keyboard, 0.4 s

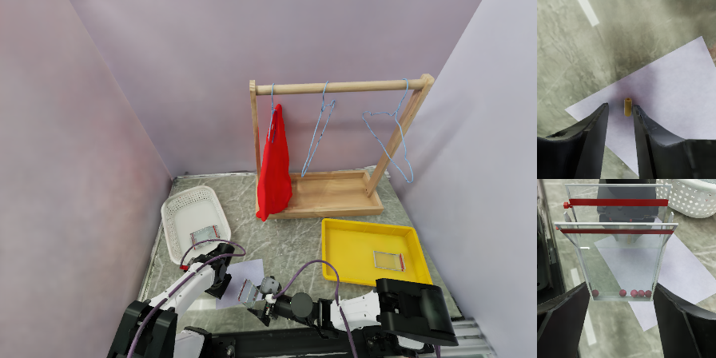R -71 789 177, -93 20 32, 33 0 95, 66. L -204 872 226, -30 95 10, 39 3 92, 25. Camera 893, -2 75 66, 100 3 0

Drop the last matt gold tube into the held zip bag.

R> x12
